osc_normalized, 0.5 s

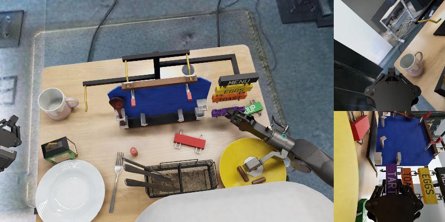R 376 -199 82, 65 76 0, -1 1 100, 30. L 402 422 203, 92 -34 -18, -36 -62 -70, 0. Camera 96 43 912, 36 -5 -93, -13 -99 0

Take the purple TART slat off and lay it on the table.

[-0.070, 0.002, -0.002, 0.000, 0.000, 0.000, 1.00, 0.000, 0.000, 0.000, 0.000, 0.000, 0.000, 1.00]
